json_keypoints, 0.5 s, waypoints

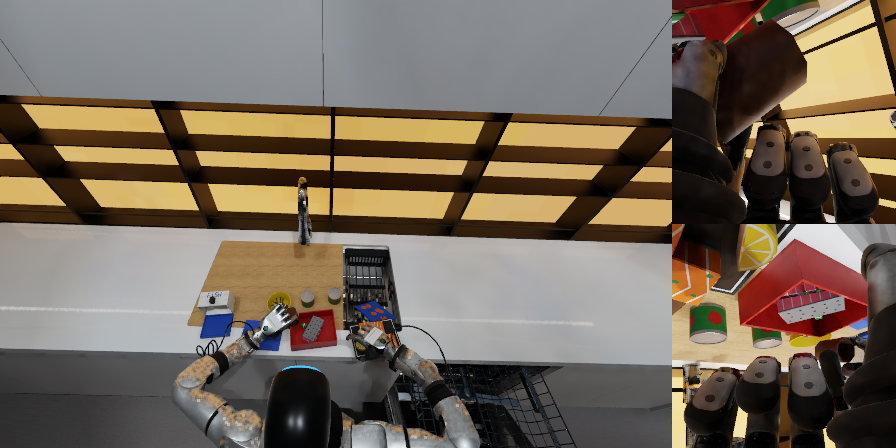R 242 -124 119, -1 54 -84, -74 -57 -36, 56, tips -11 -61 143, -10 -132 145, 3 -82 91, 19 -84 92, 32 -91 84. L 347 88 83, 49 -53 -69, 38 -58 71, 36, tips -4 79 139, -3 128 141, 6 89 85, 19 95 84, 32 100 78. Camera -66 -42 963, 71 -1 -71, 1 -100 3
{"right": {"points": [243.3, -188.5, 219.6, 270.0, -102.1, 132.1, 213.9, -145.4, 105.1], "thumb": [-10.5, -60.9, 143.4], "index": [-10.3, -132.1, 145.1], "middle": [3.4, -82.5, 91.3], "ring": [18.7, -84.1, 91.8], "little": [31.9, -91.1, 84.5]}, "left": {"points": [288.9, 151.9, 166.4, 358.1, 72.1, 103.0, 336.7, 104.6, 63.2], "thumb": [-4.2, 78.5, 139.1], "index": [-3.3, 127.9, 140.9], "middle": [5.9, 88.8, 85.3], "ring": [18.9, 95.1, 84.5], "little": [32.4, 100.1, 78.4]}}

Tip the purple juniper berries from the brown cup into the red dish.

{"right": {"points": [243.2, -188.5, 219.4, 271.1, -101.2, 132.5, 212.6, -146.4, 104.3], "thumb": [-10.3, -61.7, 143.4], "index": [-9.9, -131.3, 145.1], "little": [31.9, -91.1, 84.6]}, "left": {"points": [252.5, 138.1, 149.4, 342.1, 70.9, 101.7, 338.0, 99.1, 72.1], "thumb": [-4.2, 78.4, 139.1], "index": [-3.3, 127.8, 140.9], "ring": [18.9, 95.1, 84.4]}}
